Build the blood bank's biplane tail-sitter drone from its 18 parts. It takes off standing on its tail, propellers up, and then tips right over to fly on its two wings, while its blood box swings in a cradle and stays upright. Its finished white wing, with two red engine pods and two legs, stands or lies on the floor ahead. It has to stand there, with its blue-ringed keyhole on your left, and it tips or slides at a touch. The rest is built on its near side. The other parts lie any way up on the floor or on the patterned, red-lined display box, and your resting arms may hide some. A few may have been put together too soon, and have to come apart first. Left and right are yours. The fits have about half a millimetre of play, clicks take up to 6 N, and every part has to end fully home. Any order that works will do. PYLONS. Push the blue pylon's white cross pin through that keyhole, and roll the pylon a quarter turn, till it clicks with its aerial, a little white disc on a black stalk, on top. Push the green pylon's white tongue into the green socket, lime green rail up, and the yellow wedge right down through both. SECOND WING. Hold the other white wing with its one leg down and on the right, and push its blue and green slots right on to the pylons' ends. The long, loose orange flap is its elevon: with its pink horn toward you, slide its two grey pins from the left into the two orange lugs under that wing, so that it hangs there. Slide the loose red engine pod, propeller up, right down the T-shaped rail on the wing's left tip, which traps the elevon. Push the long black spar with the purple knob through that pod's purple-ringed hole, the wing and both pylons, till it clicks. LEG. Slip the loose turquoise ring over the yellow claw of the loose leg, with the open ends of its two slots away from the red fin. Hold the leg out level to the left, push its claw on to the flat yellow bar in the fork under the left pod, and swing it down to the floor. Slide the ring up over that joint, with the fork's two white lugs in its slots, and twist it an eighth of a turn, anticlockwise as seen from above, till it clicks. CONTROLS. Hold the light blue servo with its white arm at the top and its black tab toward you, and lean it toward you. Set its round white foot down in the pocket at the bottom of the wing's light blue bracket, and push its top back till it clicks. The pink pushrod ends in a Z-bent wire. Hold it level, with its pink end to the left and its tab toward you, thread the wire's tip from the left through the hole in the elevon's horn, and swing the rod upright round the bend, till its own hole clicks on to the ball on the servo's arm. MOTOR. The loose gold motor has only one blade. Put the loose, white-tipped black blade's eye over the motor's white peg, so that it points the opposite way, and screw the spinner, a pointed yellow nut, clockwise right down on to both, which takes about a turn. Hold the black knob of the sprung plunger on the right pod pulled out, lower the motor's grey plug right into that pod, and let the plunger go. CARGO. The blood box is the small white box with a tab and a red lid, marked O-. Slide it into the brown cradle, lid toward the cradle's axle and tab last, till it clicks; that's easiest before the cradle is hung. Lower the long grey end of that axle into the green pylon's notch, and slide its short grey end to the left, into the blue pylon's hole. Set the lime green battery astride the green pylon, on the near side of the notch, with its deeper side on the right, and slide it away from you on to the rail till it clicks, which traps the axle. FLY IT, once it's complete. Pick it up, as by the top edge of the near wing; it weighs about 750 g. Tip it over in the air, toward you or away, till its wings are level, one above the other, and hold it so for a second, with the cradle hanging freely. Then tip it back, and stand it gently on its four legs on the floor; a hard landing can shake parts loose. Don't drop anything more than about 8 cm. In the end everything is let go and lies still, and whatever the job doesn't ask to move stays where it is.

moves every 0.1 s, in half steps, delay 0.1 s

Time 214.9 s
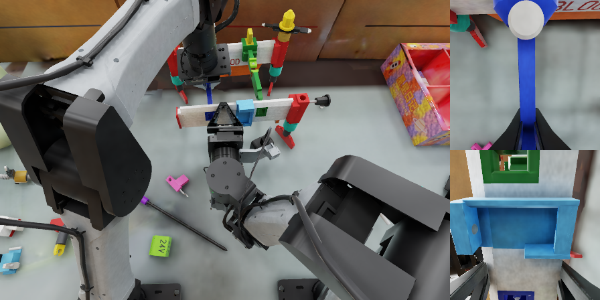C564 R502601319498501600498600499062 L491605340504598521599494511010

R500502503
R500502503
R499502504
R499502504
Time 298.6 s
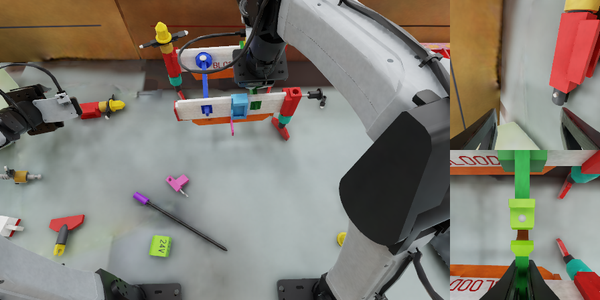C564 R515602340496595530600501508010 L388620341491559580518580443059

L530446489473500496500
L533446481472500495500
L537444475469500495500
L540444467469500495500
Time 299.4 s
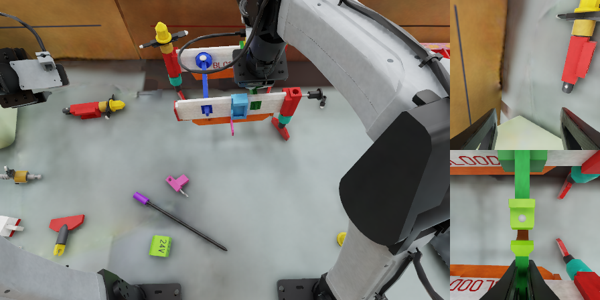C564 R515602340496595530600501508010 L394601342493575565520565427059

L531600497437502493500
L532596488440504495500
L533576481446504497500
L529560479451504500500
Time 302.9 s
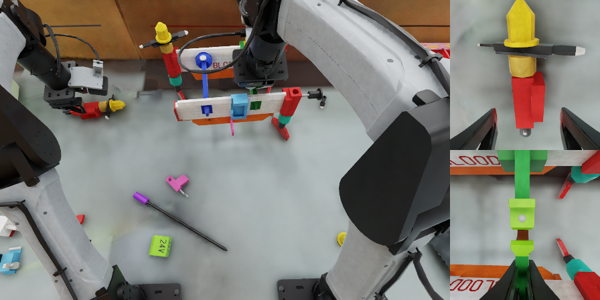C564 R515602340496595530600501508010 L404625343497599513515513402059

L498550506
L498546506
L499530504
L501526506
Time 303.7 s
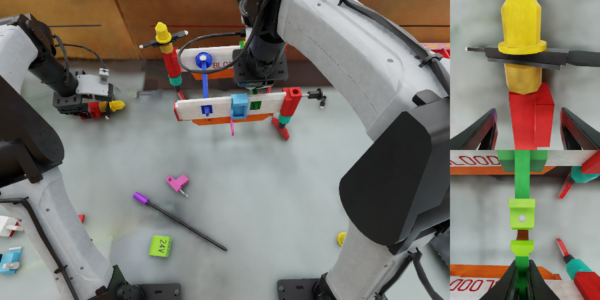C564 R515602340496595530600501508010 L403633345497599512515513402059

L503530502
L503524500
L503516500
L504512501500498500487
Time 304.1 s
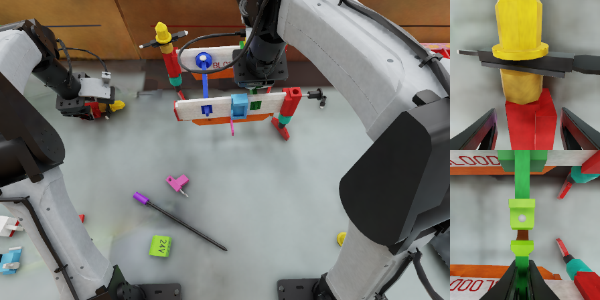C564 R515602340496595530600501508010 L403636345497599512515512402059

L503512500500498500487
L503512500498498499493
L503504502
hold
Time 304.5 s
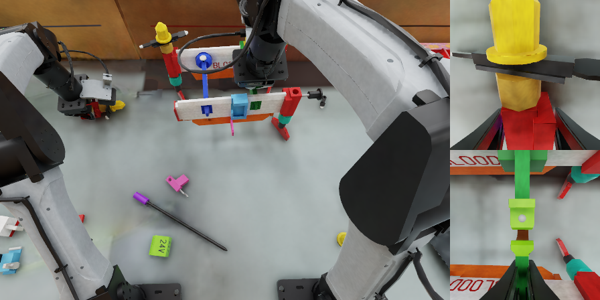C564 R515602340496595530600501508010 L403637344497599512515512402046

hold
L500498503502498501488
L499498502502500501488
L497498500502500501494
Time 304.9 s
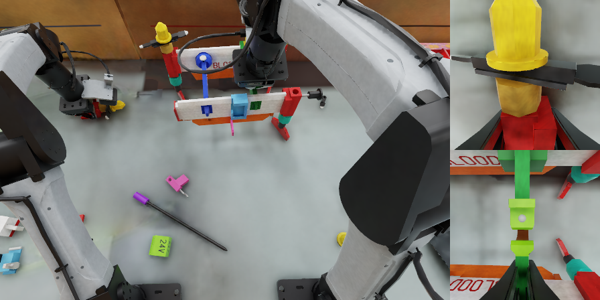C564 R515602340496595530600501508010 L404638344498599511516511402040

L497498500
hold
hold
L498498499500500500464
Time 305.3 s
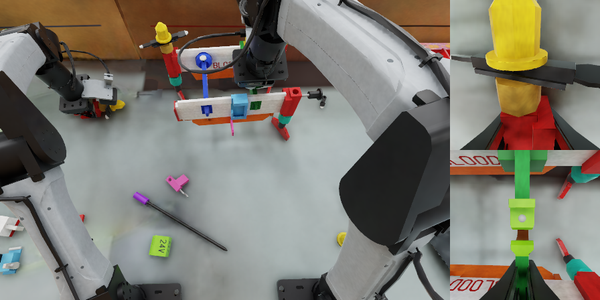C564 R515602340496595530600501508010 L403638345497599512516512402035

L500498497500500500464
L500498497500500500465
hold
hold
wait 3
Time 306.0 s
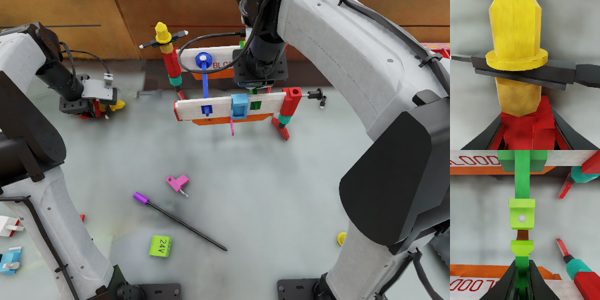C564 R515602340496595530600501508010 L403638345497599512516512402035

hold
R502500501500498500524
R502500501500498500524
R499496504503498500518
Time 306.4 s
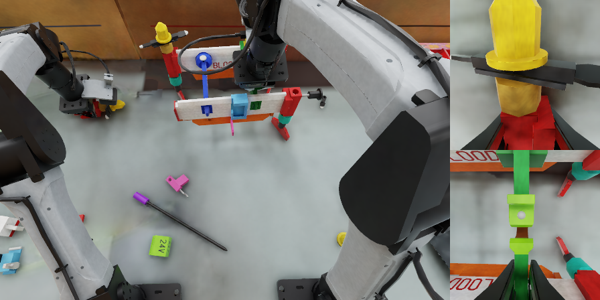C564 R515605338498596526600500508023 L403638345497599512516513402035

R493472524515500503500
R491462530520500507500
R491462530518500505500
R492464526517500504500
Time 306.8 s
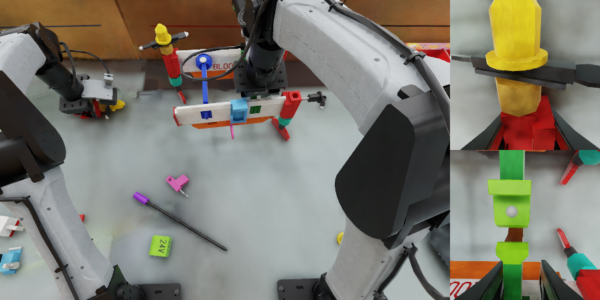C564 R516608337499598522600499508032 L403638345497599512516513402035

R495466521514500505500
R495476514510500502500
R498482506508500503500
R499484504
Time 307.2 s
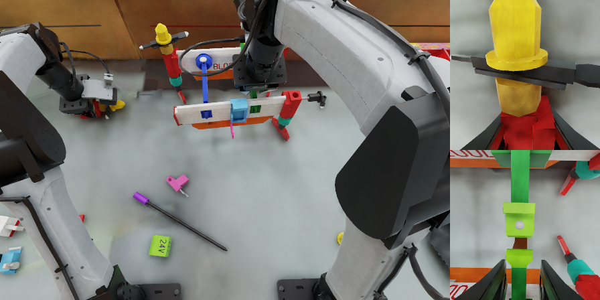C564 R515605339497596527600501508032 L403638345497599512516513402035

R500488503
R500496500
hold
R501504498
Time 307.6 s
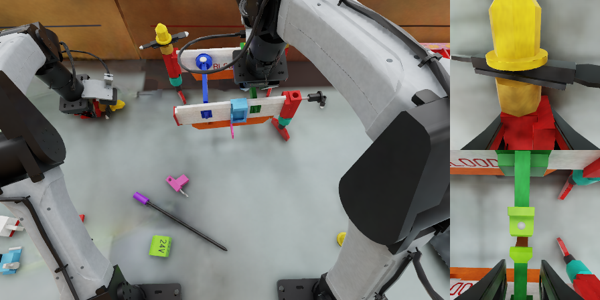C564 R515603340496596529600502508032 L404638345497599512516512402035

R501504498
R501504498
R501504498
R501504498
R501504498
R501504498
R501504498
R500490493 L499486502
R500474490 L498472503503500502490
R497454481499498502514 L519450494507500493490
R491434474500496503514 L538428485512498486490
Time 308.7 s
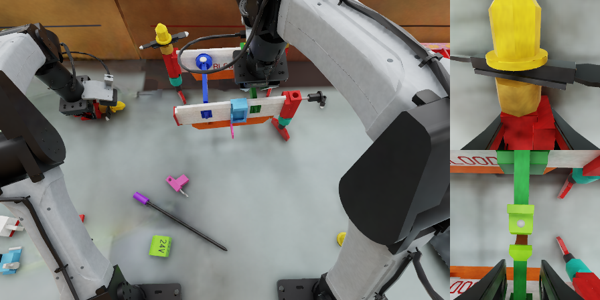C564 R515602339496596529600501508036 L404637343498600510516510402035

R476440464499488509507 L556420473518498478490
R465454456495482514500 L565426470520496475490
R455470449492478519500 L568440472519496472490
R458484459491480516500 L549462493518496478490
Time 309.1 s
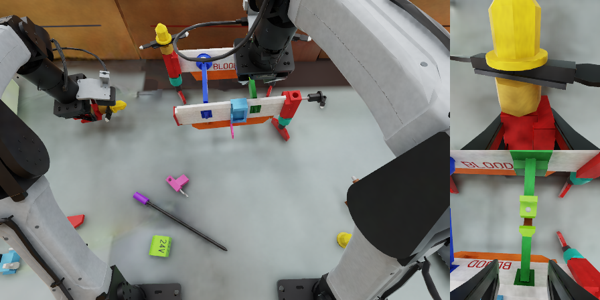C564 R513593336491595530599506512046 L413627334507599512518510402035

R457488457490478518500 L548470494520496478490
R456490452489476519500 L554472486520496478490
R450488446490474522500 L564466474521496473490
R457490453493478517500 L546460493521496480490
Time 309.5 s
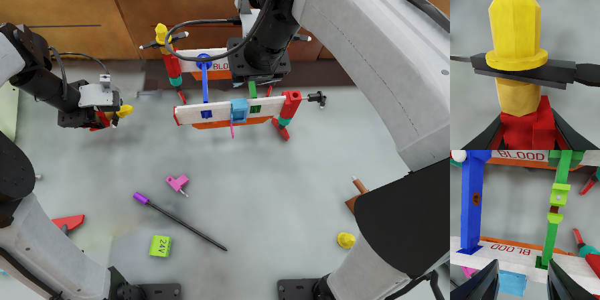C564 R508590331480594526597515521046 L421624327518597514520510403035

R456486452492478519500 L547462496524496480490
R456484452493476520500 L551470487520496478490
R450482446491472523500 L563476469518496474490
R459486454492478519500 L548474487519498479490
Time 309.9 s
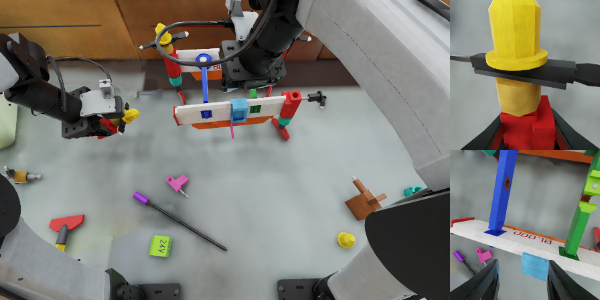C564 R502587325469592522592524530046 L430621319528594518523512403035

R455488456493478520500 L547474489519498479490
R453492455492476521500 L552478485520496478490
R448492452493474524500 L562482467518496474490
R455490464495478521500 L549480483518498478490
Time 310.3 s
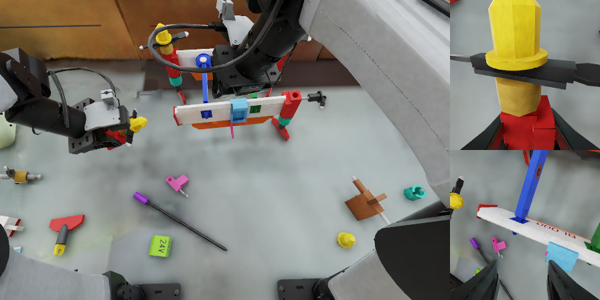C564 R497585319459590516587533538046 L438619311536591522526513404035

R450500470497478522500 L546478486520498478490
R446510477498476523500 L550484481519498477490
R440520475497474525500 L558488465517498473490
R431524474497472529500 L555486470517498475490
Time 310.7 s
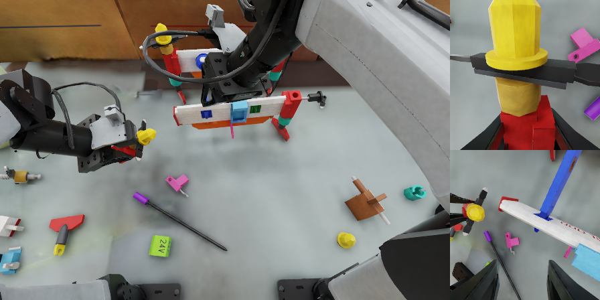C564 R492586315450586511579541545046 L446618302545586525528513405035

R425522472499468533500 L552486478519496477490
R421522467499466536500 L534486497515498481490
R425516467499468536500 L520486514514498488490
R441508473501474530500 L508486527513500492490
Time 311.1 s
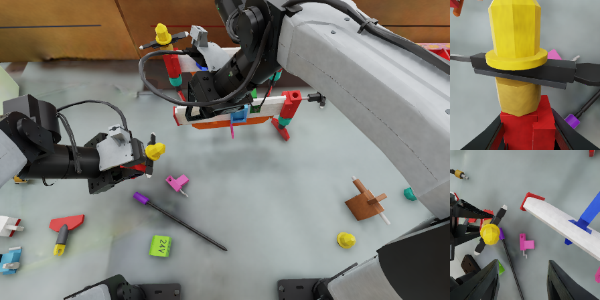C564 R484591311438579501567551554046 L453618294552581528530513406035

R448504476501478527500 L504490525512500494490
R456504476500478524500 L504490522510500492490
R459506474498480523500 L504490522509500494490
R462504474498482520500 L503492519508500496490
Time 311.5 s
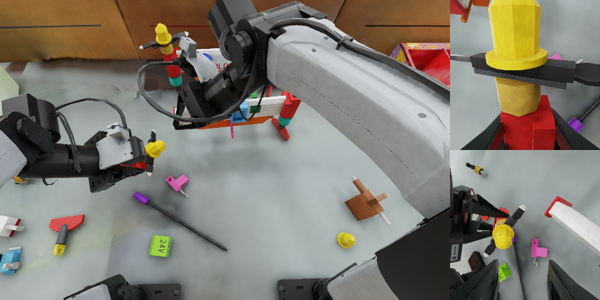C564 R478593308430572496556558560046 L453617295553579530531515406035

R470504477497484518500 L500496514
R472502478499486516500 L500498510
R474504477499486516500 L498500506
R474506474497486515500 L499498504
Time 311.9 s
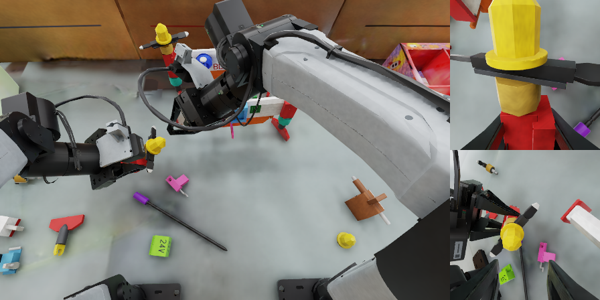C564 R475594306426567492549561562046 L454617297554577532531517407035

R474502474497486515500
R478498480499488512500
R481498485499490509500
R488498486497492508500
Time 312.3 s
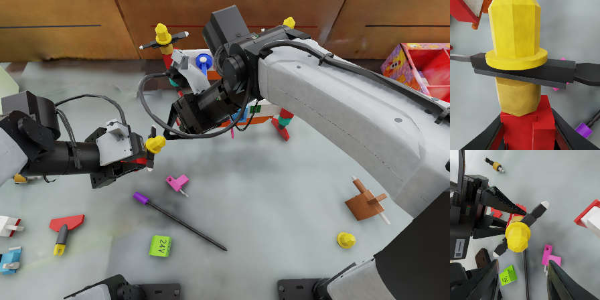C564 R473595304424564489544563564046 L454616298554577533531517407035

R489498488497494505500
R489500488497494505500
R489500488497494505500
R491500489497496505500
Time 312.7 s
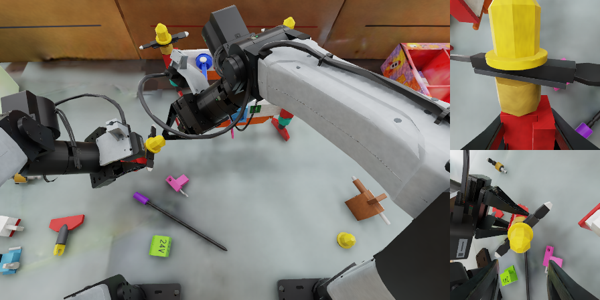C564 R473594303423563488542563565046 L454616298554577533531518407035

R494502491
R498504496
hold
hold
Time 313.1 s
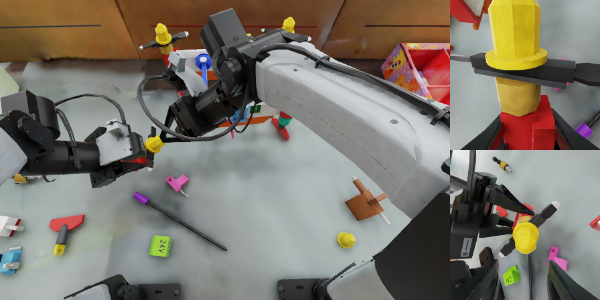C564 R472594302422561486540565565046 L454616298554577533531518407035

hold
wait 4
R488512499
R476524500503500500500
R468530497
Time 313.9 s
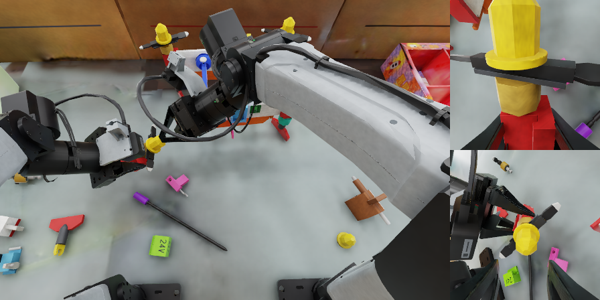C564 R471594302422561486539565565046 L454616298554577533531517407035

R467532502
R474532509
R485528514502506497500
R489528512501506496500
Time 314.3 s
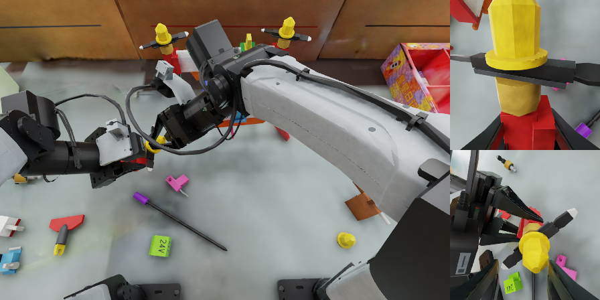C564 R466597300421560485537565567046 L454616298554577532531517407035

R488526511501506496500
R486526510501504496500
R484530509499504494500
R485530507499504494500
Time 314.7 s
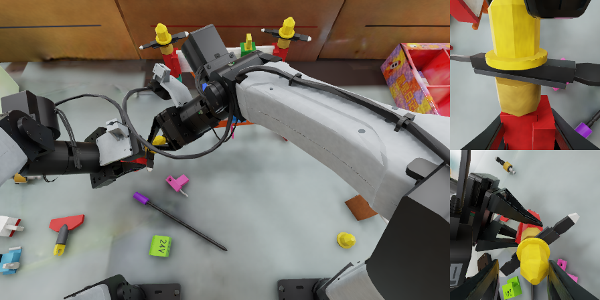C564 R464598300421559486537565567046 L454616298554577532531517407035

R490528508499504494500
R494524508501504496500
R498520510501504496500
R500520510499504494489
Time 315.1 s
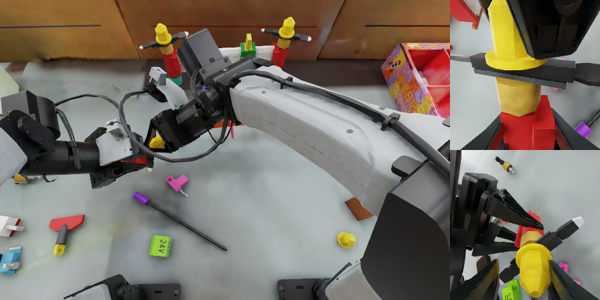C564 R462599300421559486537565567046 L454616298554578532531517407035

R500520510499504494489
R500518507499502494494
R499510504
R499506504
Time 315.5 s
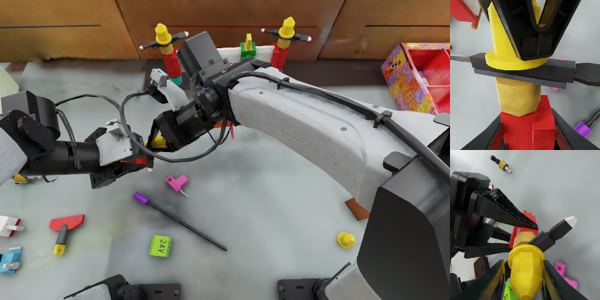C564 R462601300421560486538565566036 L454616297554578532531517406035

R499502504
R499500504501502498488
R500498503503502500488
R499496502502500501493
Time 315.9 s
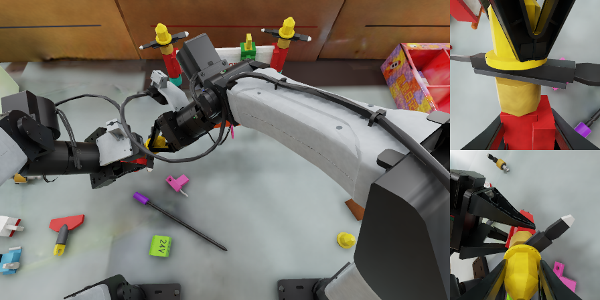C564 R462602301422561487539564566027 L454616297554578532531517406035

R499496502
R499496502
R499496502
R499496502502500501476
R499496502502500501476
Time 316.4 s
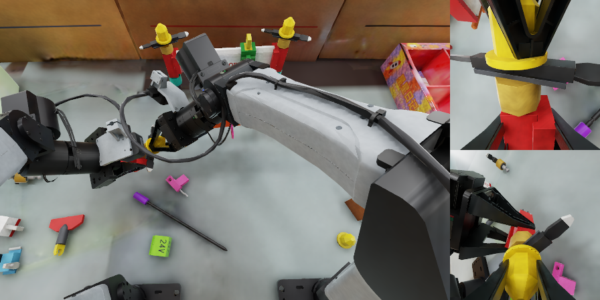C564 R462603301422561487539564566024 L454616298554578532531517406035

R499496502502500501477
R499496502502500501477
R499496502500500500477
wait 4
L501502498498500499518
L500502497498500499518
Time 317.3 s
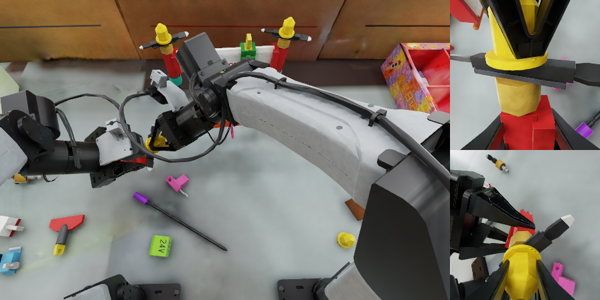C564 R462602301422562487540564566024 L454616298554577533531518407035

L500502497498500499517
hold
R502504497
R502504497
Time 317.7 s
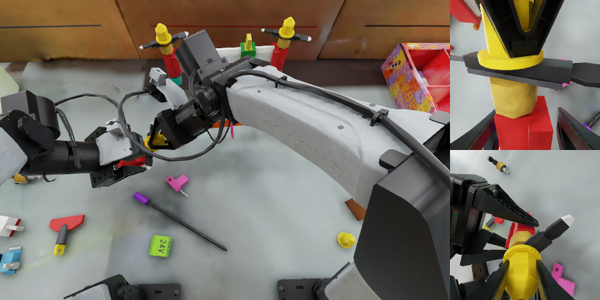C564 R462601301422561488540564566024 L454616298554577533531517407052

R501504496 L489486492502500501500
R502504497 L478472487
R502504497 L470458484
R502504497 L468452480
R502504497 L482464480
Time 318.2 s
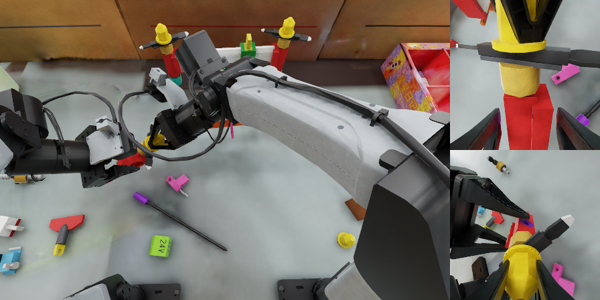C564 R462602301422561488540564566024 L450613297554578533532518407052

R502504497 L495480482
R502504497 L505488486
R501504496 L504490491
R501504496 L502490494
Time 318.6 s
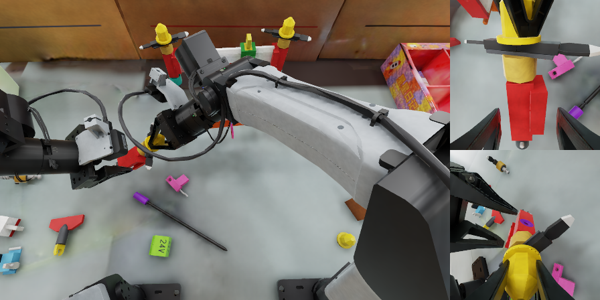C564 R462602301422561488540564566024 L448611295554578532531517407052

R501504498 L501490496
L500490497
L500494500
hold
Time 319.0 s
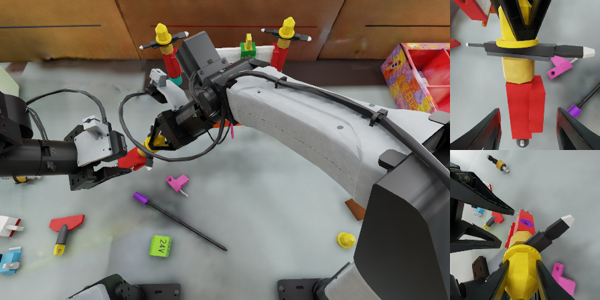C564 R462602301422561487540564566024 L448610295554578532531518406052

hold
hold
R504502498506498499490 L500498503496496499493
R508500496510496500490 L499498504491492499493
R516500494520494499490 L500498507485484497500
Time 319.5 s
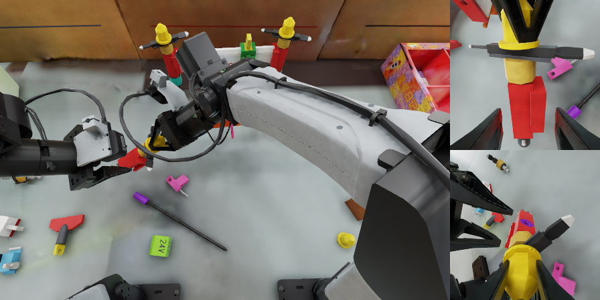C564 R463603300422562487539564566023 L448609295554577533531518407048

R522492493530492502490 L501498508480478493500
R528482495542490503490 L500500510474474492500
R530470499553488505490 L500502510470472491500
R530468502561486504490 L501504513464468489500
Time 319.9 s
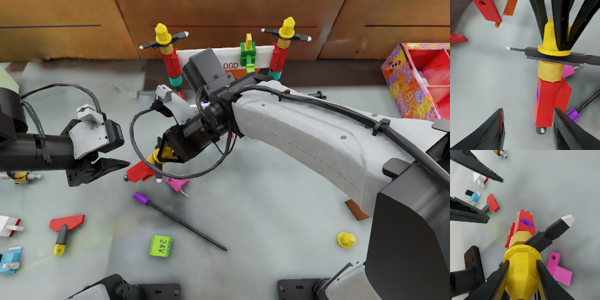C564 R466607296424564486537560571023 L448607297554577534540512409046

R533474501565484501490 L499508512459462489500
R538482502564484499490 L499508512456460489500
R539484503564484499490 L499508512455458491500
R538486509566486497490 L498508513455456491500
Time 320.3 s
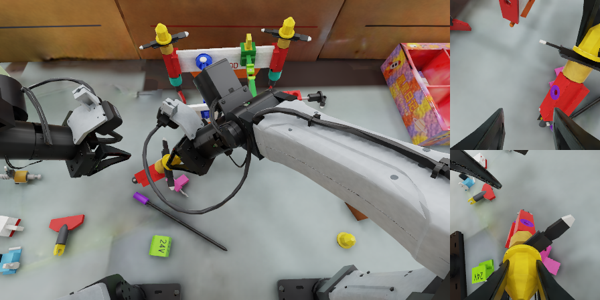C564 R472607291425565494529541586024 L448605300554578531555496416046

R534486514566486497490 L498508513454454492500
R515482530567486495490 L496508512454454492500
R496480544567484495490 L498508513454454492500
R485478553567484495490 L498510513454454492500
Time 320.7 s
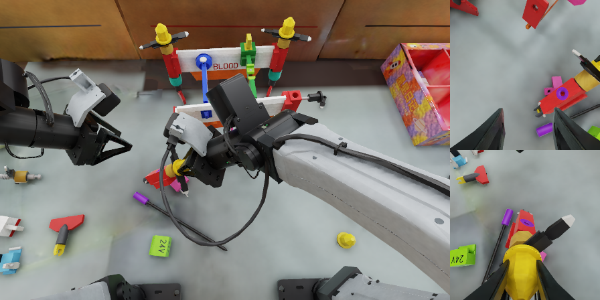C564 R476608290426567503521518596024 L448603303552581528570479431046

R484480555565486494490 L499510512456452493500
R482482553565486491490 L499510512456452493500
R482486553563486490490 L498510513457452495500
R482490553560488488490 L497510515456452496500
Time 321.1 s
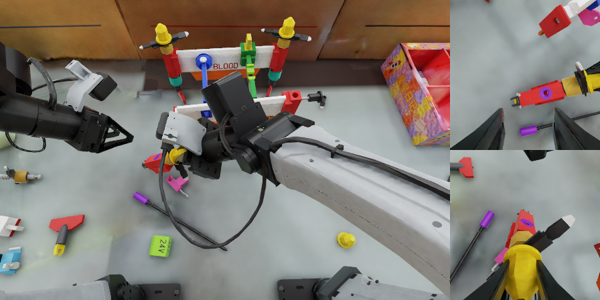C564 R474607295427566515512491599024 L449602305551582525581464453046

R482488553558490490490 L497512515456452496500
R486484549550492491490 L500510514458452497500
R488480545546494493490 L500512514458452497500
R492480536532498496490 L501514513460452499500
